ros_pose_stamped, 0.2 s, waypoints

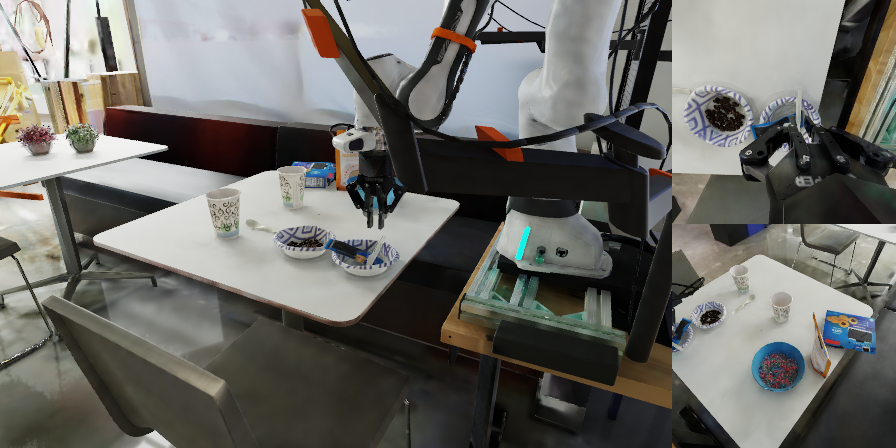R 310 142 93, -3 -1 -100, -100 -8 3, 22. Camera -62 979 464, 46 -81 -38, -87 -49 0
pose: {position: {x: 0.3098, y: 0.1424, z: 0.0933}, orientation: {x: 0.735, y: -0.678, z: -0.008, w: 0.011}}
gripper: {position: 0.0224}

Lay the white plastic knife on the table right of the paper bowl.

pose: {position: {x: 0.3027, y: 0.1453, z: 0.0945}, orientation: {x: 0.755, y: -0.655, z: 0.000, w: -0.001}}
gripper: {position: 0.0222}
